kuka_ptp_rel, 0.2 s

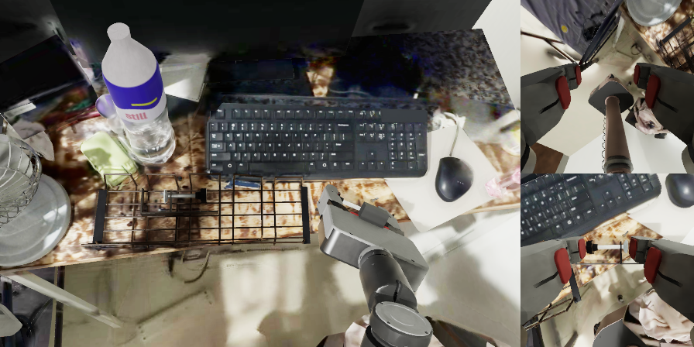R joints -60 124 -158 46 -22 -87 -80, 580 -143 27, 59 -20 -78, -45 -88 -12, 86. L joints -157 -118 74 -91 55 147 -16, 342 432 192, 0 2 -100, 69 -72 -2, 106. Camera 304 110 795, 41 -9 -91, -8 -99 7

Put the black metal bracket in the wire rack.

R: PTP_REL {A1 0.16, A2 -0.02, A3 0.08, A4 -0.42, A5 0.06, A6 0.47, A7 0.01}
R: GRIP(77.2)
